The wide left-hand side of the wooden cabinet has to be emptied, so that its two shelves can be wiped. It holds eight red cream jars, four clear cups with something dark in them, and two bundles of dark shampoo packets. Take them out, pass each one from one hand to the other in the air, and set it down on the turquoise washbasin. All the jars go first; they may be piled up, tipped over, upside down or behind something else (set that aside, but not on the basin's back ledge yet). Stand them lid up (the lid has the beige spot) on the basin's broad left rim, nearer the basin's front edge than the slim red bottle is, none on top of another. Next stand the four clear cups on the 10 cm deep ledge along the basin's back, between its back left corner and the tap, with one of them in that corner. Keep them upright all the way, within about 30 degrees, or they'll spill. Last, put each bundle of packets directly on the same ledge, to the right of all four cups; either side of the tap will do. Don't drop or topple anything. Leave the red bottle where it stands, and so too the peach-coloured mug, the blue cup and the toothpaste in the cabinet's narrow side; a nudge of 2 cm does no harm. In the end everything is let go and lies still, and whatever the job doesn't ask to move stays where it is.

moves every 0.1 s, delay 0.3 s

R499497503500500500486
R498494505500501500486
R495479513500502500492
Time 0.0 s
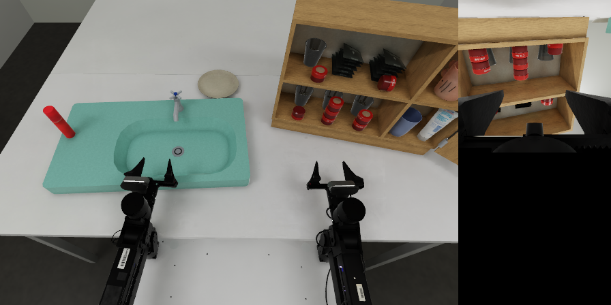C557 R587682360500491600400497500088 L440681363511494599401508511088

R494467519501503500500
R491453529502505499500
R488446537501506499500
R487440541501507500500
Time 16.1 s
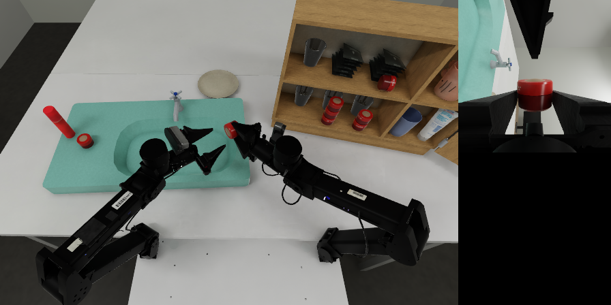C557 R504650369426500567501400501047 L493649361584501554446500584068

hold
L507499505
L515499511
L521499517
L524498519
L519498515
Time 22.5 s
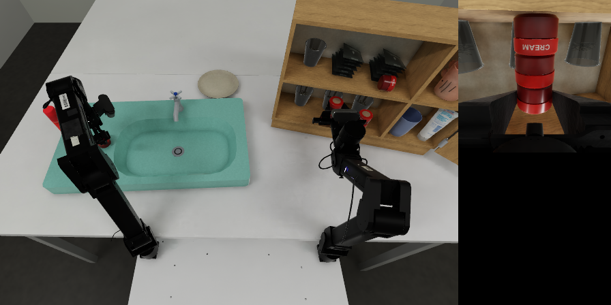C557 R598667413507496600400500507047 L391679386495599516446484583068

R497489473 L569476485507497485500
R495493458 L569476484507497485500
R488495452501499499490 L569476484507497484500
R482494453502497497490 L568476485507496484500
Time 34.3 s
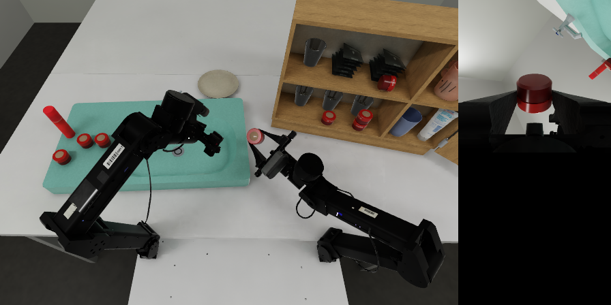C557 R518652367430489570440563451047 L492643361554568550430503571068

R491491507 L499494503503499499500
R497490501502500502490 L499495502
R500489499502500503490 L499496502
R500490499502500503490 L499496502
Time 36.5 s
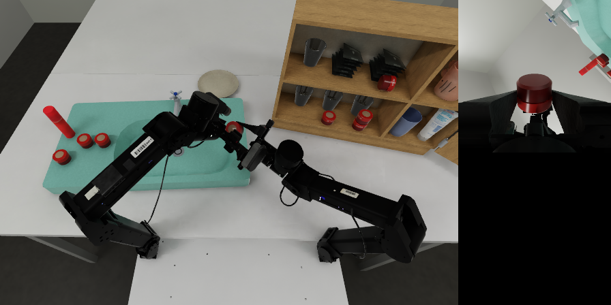C557 R505649371425490565447569450047 L504649369556565552432500574062

R501500500500500500523 L501501501500499500488
R501500500500500500523 L501501501500499500488
R506502495500500499516 L496494496
R511506491 L492487490
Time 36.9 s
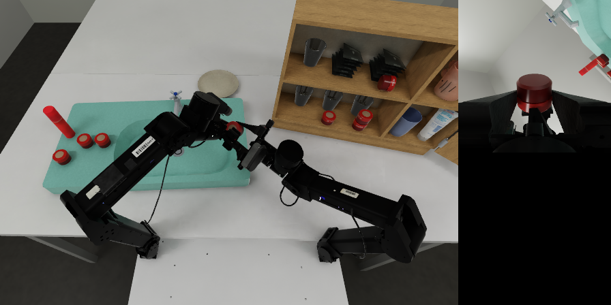C557 R505648371425489565447569450050 L504650369556565551432500574048

R525511487498502500500 L472484484498497500490
R536516486496505501500 L456485482496494500490
R546521497494510506505 L440498485493490501490
R552525510492514510505 L435509488491488501490
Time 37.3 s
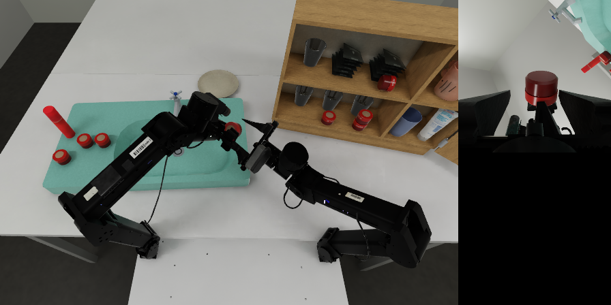C557 R509647368425487565446568451069 L502648368555566552431500573048

R557528520490518513500 L431517490490487503490
R559525522491519515500 L431518491489487503490
R559525523491520516500 L432518490489488502490
R559525523491520517500 L432519490489488502490
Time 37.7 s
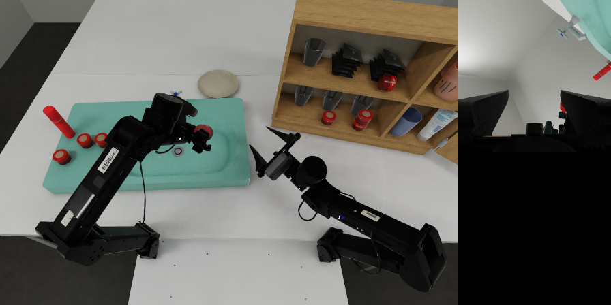C557 R527654368437485576433560456073 L478648364546570555421504561048

R559524523491520517500 L434518489490489502490
R559525522491520517500 L434518489490489502490
R559527522491519516500 L435518489490489501490
R559527522491519516500 L436517490490489501490
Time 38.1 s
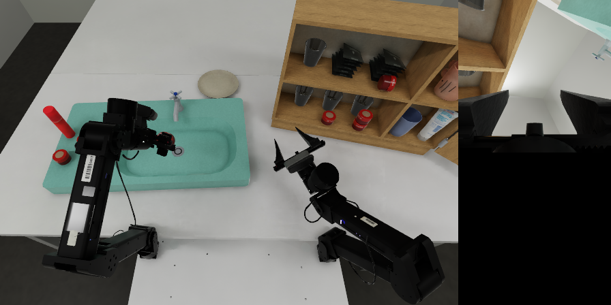C557 R551663377463484591413539471073 L450654362531579553409508541048

R558526522491519516500 L436515491491490501490
R557526522492519516500 L436514491492490501490
R550523524493516514500 L436514492492489501490
R544520526494514512500 L435515492491488501490
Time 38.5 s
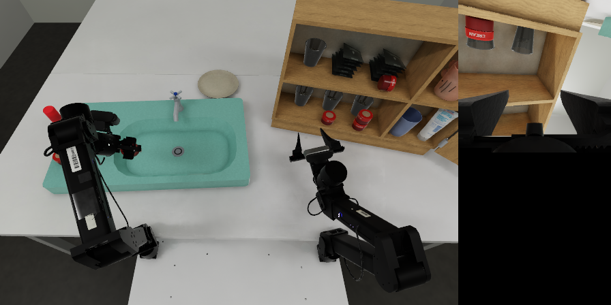C557 R574673386491490599402518493073 L422662359518587546402509520048

R528514523496508508500 L434515492490487501490
R516510518497504504500 L434515492491487501490
R505505509 L435515493491487501490
R501504503 L435516493491487501490
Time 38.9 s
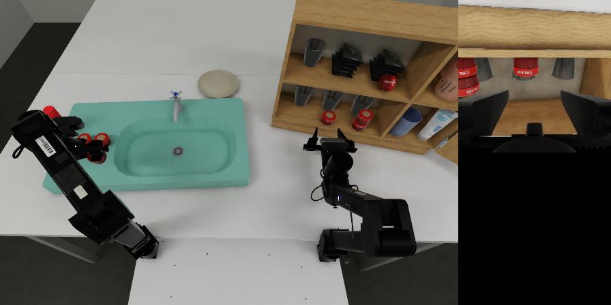C557 R593681395513498599401501513073 L394668357508592538400508501048

R499505500 L441518494491487500490
R499505500 L447519494491488499490
R499505500 L468525496492492495490
R499505500 L486531497492495491490
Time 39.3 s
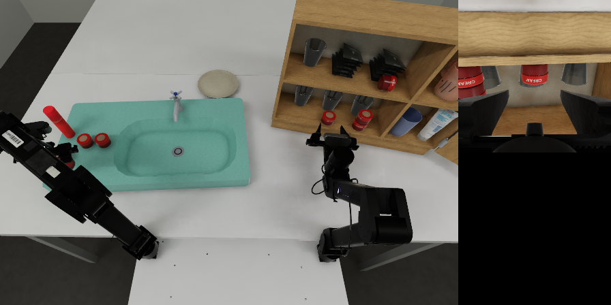C557 R595682399516499599401498516073 L368675355499597526402504482048

R499504500 L499526499494498490490
R500503499 L503519500495499492490
R500503499 L505508499498500494490
R500502500 L505502499499500496490
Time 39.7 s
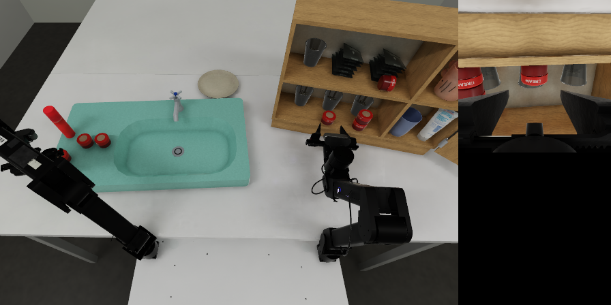C557 R595682399516500599401498516073 L355684354500599516404505472048

L506500500500500497490
L505500500
L505500500
L505500500
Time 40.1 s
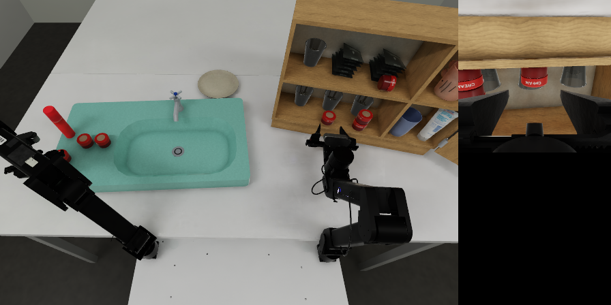C557 R595683399516501599401499516073 L354688354505599512405508471048

L504500500
L503500500
hold
hold
hold
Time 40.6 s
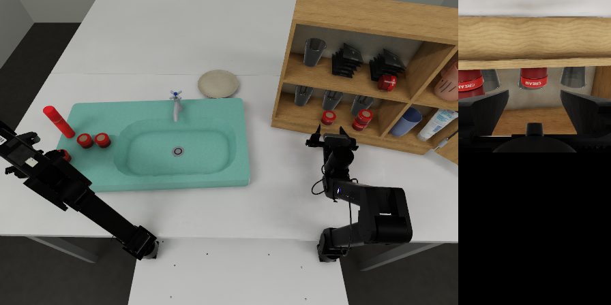C557 R595683399516501599401499516073 L355688353507599512405510471048

hold
R501500509 L500500500500500500515
R503501518 L500500500500500500515
R504501526 L500500500500500500510
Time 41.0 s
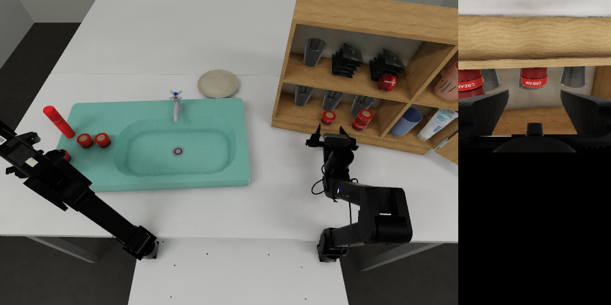C557 R595683399516501599401499516073 L356688354507599512405511471048

R505499530
R504499524 L500492500501500503500
R502500517 L499483499503500505500
R501500509501500500461 L511470500507502507507
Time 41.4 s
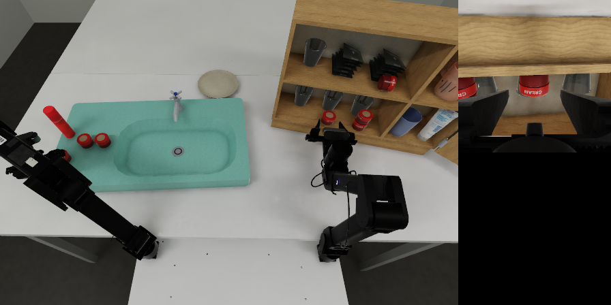C557 R596684406516502599401499516073 L356688354507599512405511471061

R501499503501500500461 L523463501510505508507
R500499500501500500474 L543467504511510505500
R500499500501500500488 L556475506510513502500
R499494495501500500488 L564481507510515499500
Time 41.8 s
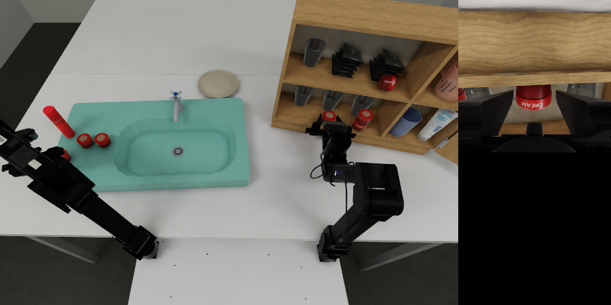C557 R597684412516501599401499516053 L358681353501598518404506472065

R498488490501500500489 L567482506510516498500
R494489473 L569483506510516498500
R492493458 L570483505510516498500
R485494453501498498490 L570482505510516497500
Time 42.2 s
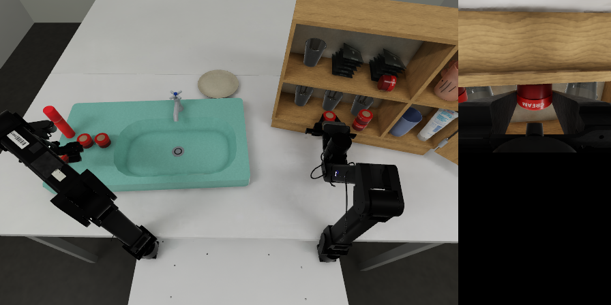C557 R597683411516501599401499516046 L380671355503595531401507489067

R478490454503496496490 L570482505510515497500
R463484462505490490490 L569483505510514497500
R452480469507486485490 L569483505510514497500
R444476475508483482490 L567482506510514497500
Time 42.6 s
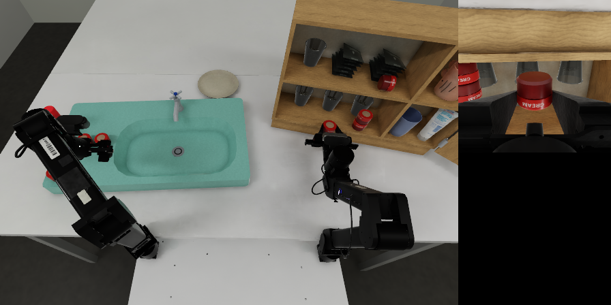C557 R592680396513500599401500513046 L407664357514590541401509512067

R441475476509482481490 L567482506511513497500
R440474477509482480490 L566482506511512497500
R440475477509481480490 L565481506511512497500
R440474477509481480490 L564481508511511497500
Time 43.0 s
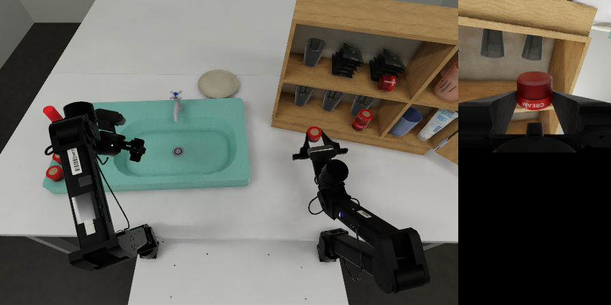C557 R576673385495492600401515496046 L431658358525585547406510532067

R439473476510481480490 L565480509511511497500
R439473476510481480490 L565478510512511497500
R439474476510481480490 L565478510512511497500
R440475479509482481490 L562478509512510497500
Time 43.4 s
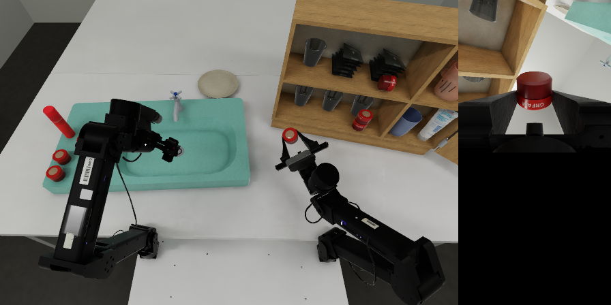C557 R548663376463486592415544472046 L461651358540577549417509555067

R441477482509482482490 L560478509512510496500
R446481493507486486490 L543482508510506497500
R449484503506489489490 L529486507507504497500
R465490510503495494490 L512491505505501498500
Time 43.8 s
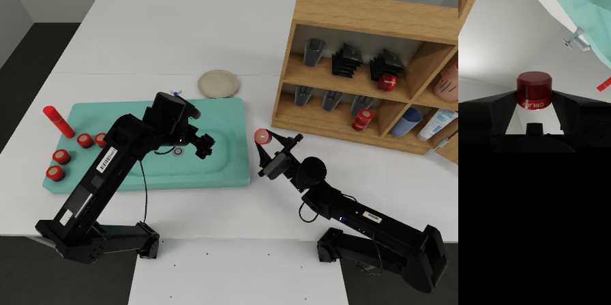C557 R524653368437489577438566459046 L487645360552570549429504570067

R478493512502498499490 L504494504504499499500
R491495507 L501495503503499499500
R498493502 L500495503
R501490500 L500495503
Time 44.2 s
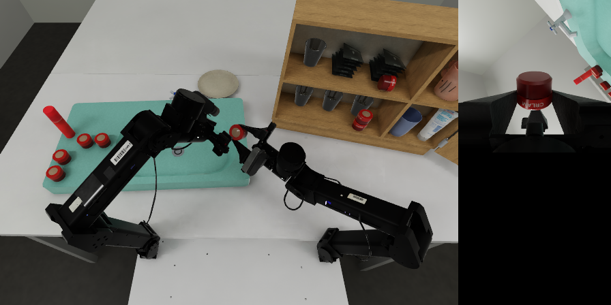C557 R506649369427495568453576455046 L497642361556566549433501574067

R501491500 L500495503
R501492500 L500496502
R501492500 L499497501
R501493500
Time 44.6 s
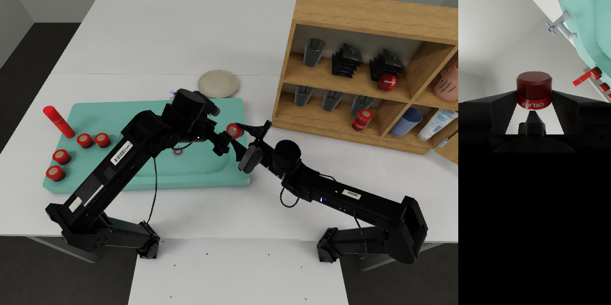C557 R505650371427495568453576455046 L497642361556566550433501574067

R500496499
R500498500
hold
hold
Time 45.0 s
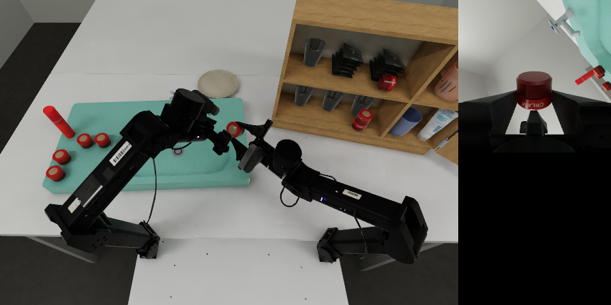C557 R505648371427494568452576456046 L497641362557565551433500574067

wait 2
L506507506
L511513511
L517520517
L520522519
L517517516
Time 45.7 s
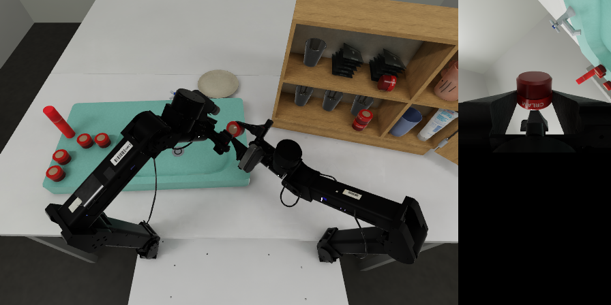C557 R505648371427493568452576456046 L498642363557564552433500574067

L513512511
L507505505501500500467
L503503501500500500467
L501502500500500500480
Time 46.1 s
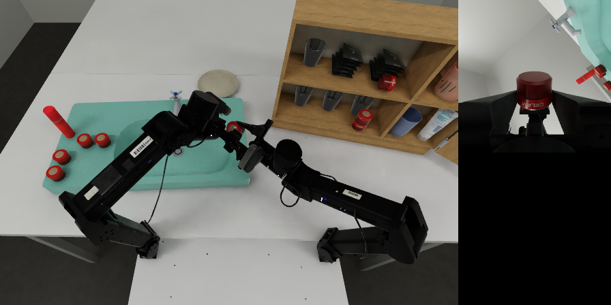C557 R505648371427493568452576456046 L504649369556565551432500574067

L501502500500500500488
R500500500500500500524 L501502500499500500488
R500500499500500500524 L501502500499500500488
R506502494500500499516 L496496496
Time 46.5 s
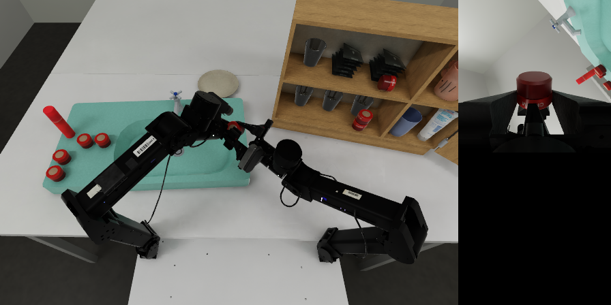C557 R505648371427493568452576456046 L505649370557564552433500574047

R512505488 L490489491
R528510484498502500505 L471486487498495499490
R541514484497505502505 L455486486496490498490
R554517495495510507500 L440499492491483498490
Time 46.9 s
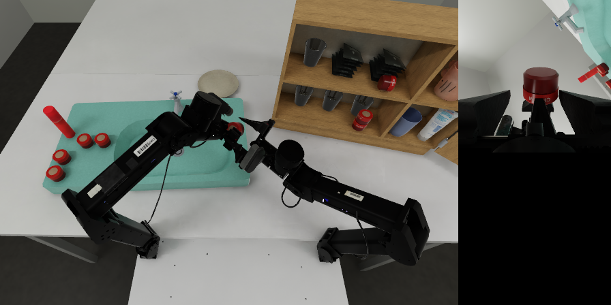C557 R506646369427491568451576457069 L504650369556565551432500574047

R560519506494514511500 L434512498487478498490
R564521513493516514500 L431520501485476498490
R566518515493517516500 L431519500486476496490
R566518516494517516500 L432519500486476496490
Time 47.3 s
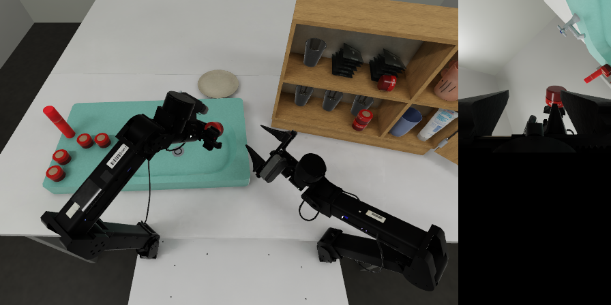C557 R523649365434488574442571460073 L486647366548567556421506561047

R566518515494516516500 L433519500486476496490
R565519515494515517500 L433519500486477496490
R565518515494515517500 L433519499487477496490
R564519514493515517500 L434519499487478496490
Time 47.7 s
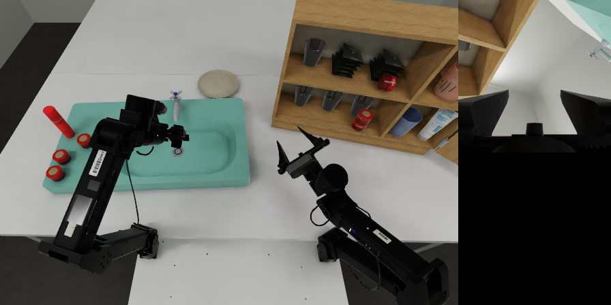C557 R551656371457482589421555473073 L458654368531576557406517528047

R565518514494515517500 L434519500487478496490
R565520515494515517500 L434518501487478496490
R565519515494515517500 L434516501487478497490
R564518514494515517500 L434516500487477497490
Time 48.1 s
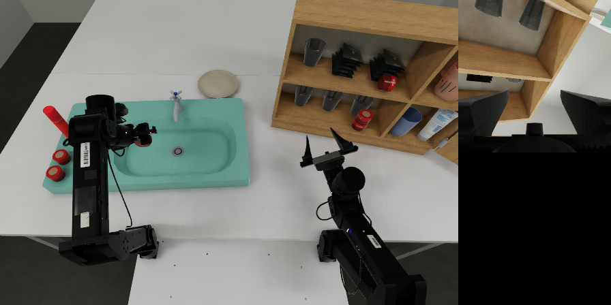C557 R578662377483482597407534490073 L430662368515585550403523491047

R564516515495516517500 L433518500487476497490
R557515519496514515500 L433518500487476496490
R553515522496512513500 L434518500487476496490
R535511520498508508500 L441519499487478496490
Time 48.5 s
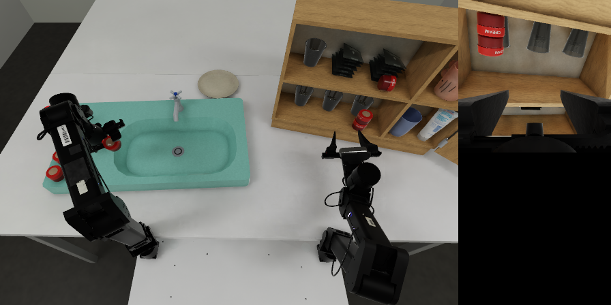C557 R604669383508488599401513510073 L403669369504592538413522457047

R520508518499505505500 L447521498487479495490
R507505510 L468527497487486493490
R503504503 L485533496487492491490
R500503500 L499527497490497492490
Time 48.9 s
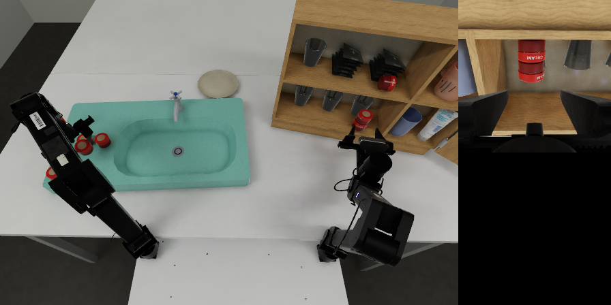C557 R621674390523494597403500523073 L378676371499597523431516430047

R500504500 L501519498493499494490
R500505500 L502508497496500496490
R500505500 L503504497498500497490
R500504500 L503500497
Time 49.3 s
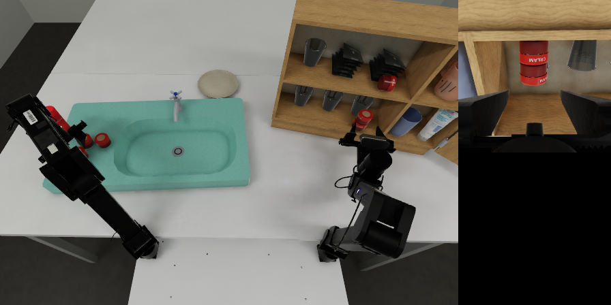C557 R622674392524493597403498524073 L371687371505599510439511421047

R500504500 L503500497
R500503500 L503500497
R500502500 L502499497
L502500498
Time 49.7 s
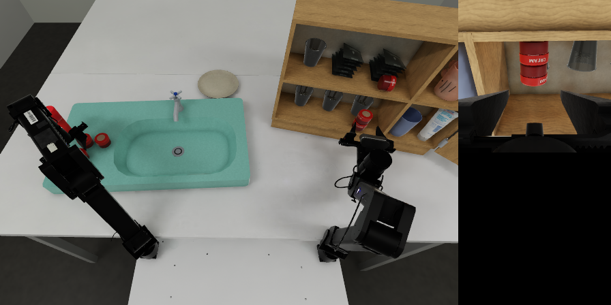C557 R622674392524494597403498524073 L371689371506599508439510421047

L502499499
hold
hold
hold
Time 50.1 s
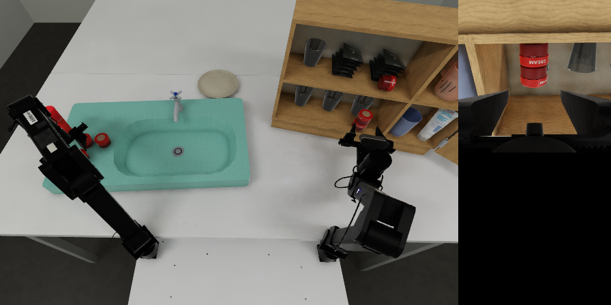C557 R622674392524495597403498524073 L371689370507599507440510421047

hold
hold
R502501509 L500501500500500500515
R504501518 L500501500500500500515
R506498526 L500501500500500500511
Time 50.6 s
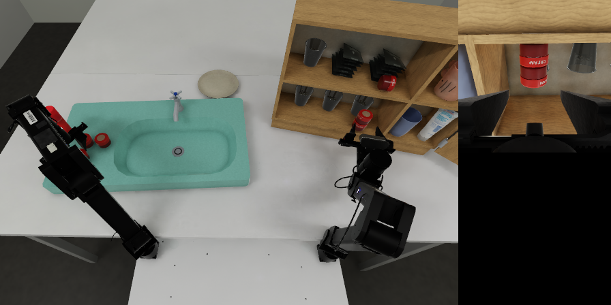C557 R622675392524495597403498524073 L371688370508599508440511421047

R508495529
R506496524 L500492500502500502500
R504496517 L499484500504500504500
R502496509501500499461 L510471499509504507508
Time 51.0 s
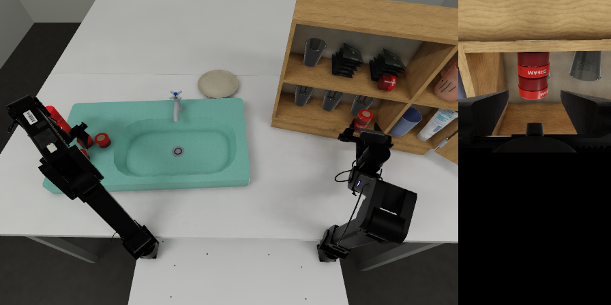C557 R624676400524496597403498524073 L371688370508599508440511421060

R501496504501500499461 L521462499513509508508
R501497501501500499474 L541464499515517506500
R500498501501500500489 L554473500515523504500
R499493495501500500489 L563479500514527502500
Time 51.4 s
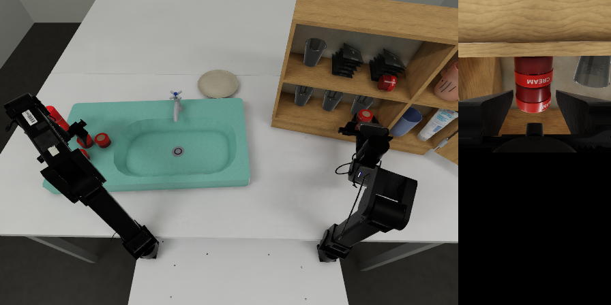C557 R626676405524496597403498524053 L374681369502599515437513424066

R497488489501500500489 L564479500515528502500
R493488471 L566480499514528502500
R489492456 L566480499514528502500
R478493453501497497490 L567480499515528502500
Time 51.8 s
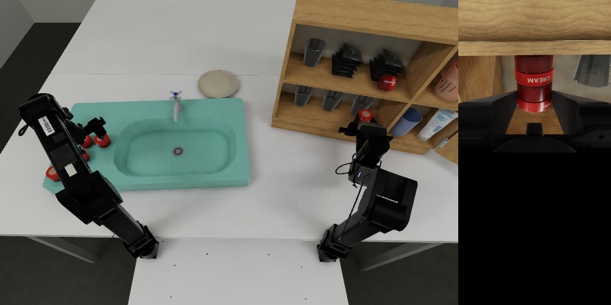C557 R625675404524496597403498524046 L395670368505595532417522449068

R467491456502494495490 L567479498515528502500
R451488467504489491490 L567479498515528501500
R439486477505486488490 L567479498515528501500
R431484482506483486490 L568479498515527501500
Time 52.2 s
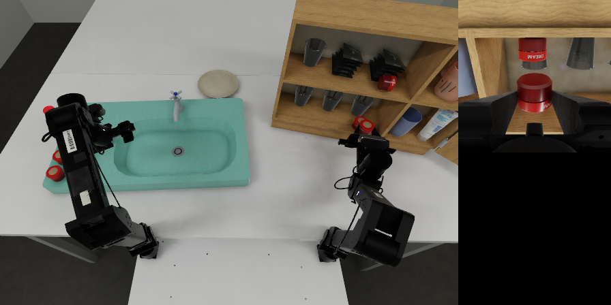C557 R621673391525496597403499525046 L417664367515589543405526481068

R431483483507484485490 L567478498515527501500
R431484484507485484490 L566478499515526501500
R433485484506486484490 L566478499515525501500
R434484484506486485490 L566476499516525501500
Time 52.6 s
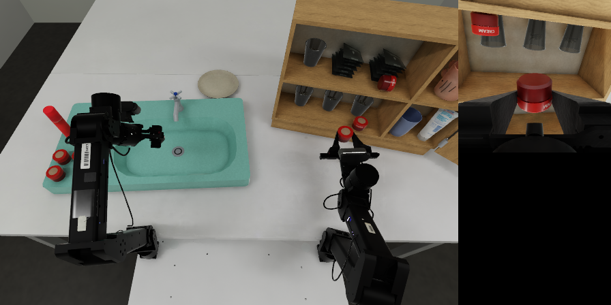C557 R595667380502486599401513504046 L447655366534580550407523528068

R434484484507486485490 L566476499516525501500
R434481484508486485490 L562477500515524501500
R434479484509487485490 L559478500514523501500
R434477484509486486490 L542483500511517500500
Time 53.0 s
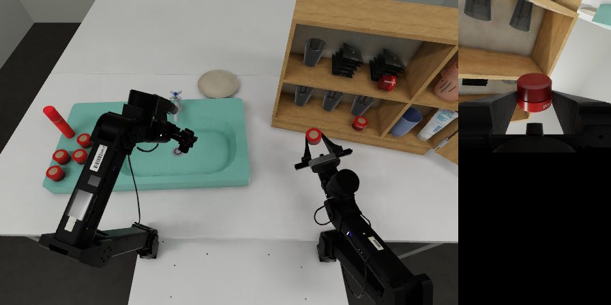C557 R567662374476482595407533483046 L474648364551572547423514563068

R434477484509486487490 L528488500509511500500
R435478486509486488490 L513492501505505499500
R436479488508486488490 L505494502503502499500
R441479499507489491490 L501496502
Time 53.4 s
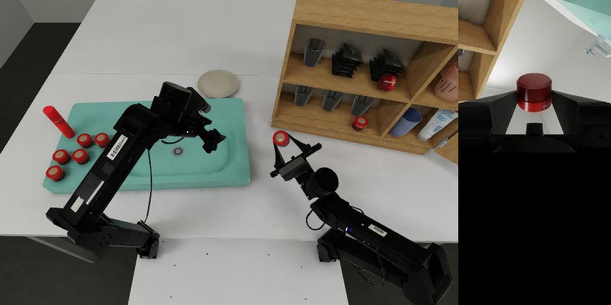C557 R539657368452483586422553467046 L494642363562567541443503582068

R446481508506492493490 L500496501
R463487513504496497490 L500497501
R478487513503498500490 L500497501
R492488508502499502490 L501497501
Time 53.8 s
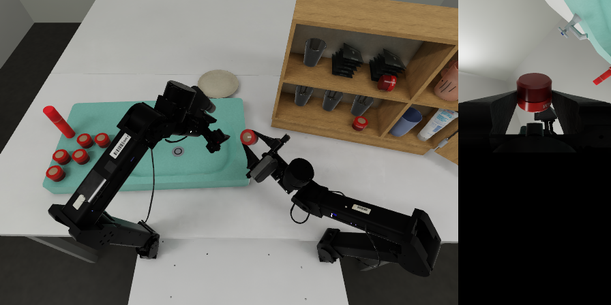C557 R514652367436486576438567460046 L496641363564566540446500584068

R498490503502499503490 L501498501
R500492500501499503490
R500492499
R501492499
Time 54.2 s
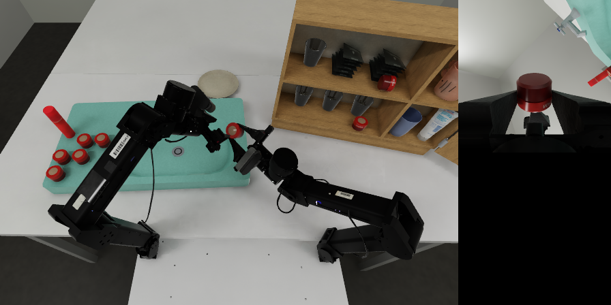C557 R505650371434487574441570459046 L496641363564565541446500584068

R501493499
R501494499
R501495499
R500497500
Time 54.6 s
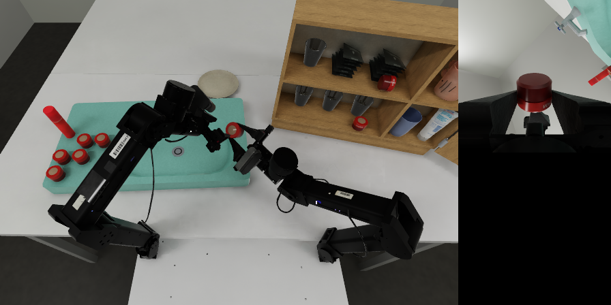C557 R505650371434487574441569459046 L496641363564565541446500584068

hold
hold
hold
hold
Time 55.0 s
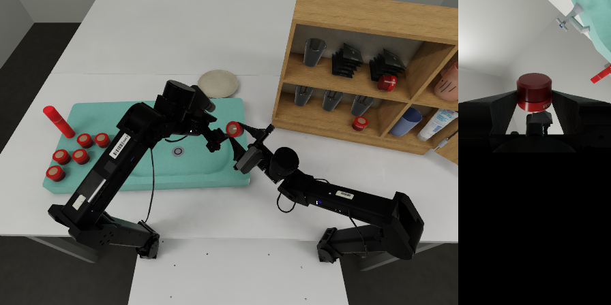C557 R505648371434485573440568459046 L496641363564565541446500584068

L506506504
L512512509
L518518514
L520521517
L517517513
